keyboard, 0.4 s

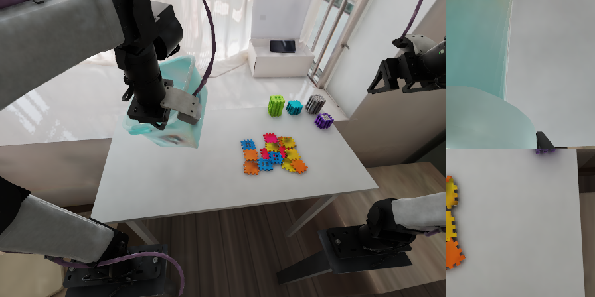R 425 256 414, -4 90 43, 100 0 10, 90. L -129 321 331, -2 99 17, -7 17 -98, 11. Camera 560, 4 78 63, 100 -5 0

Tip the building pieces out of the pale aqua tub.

L> a40 f27 k2 j10 x11
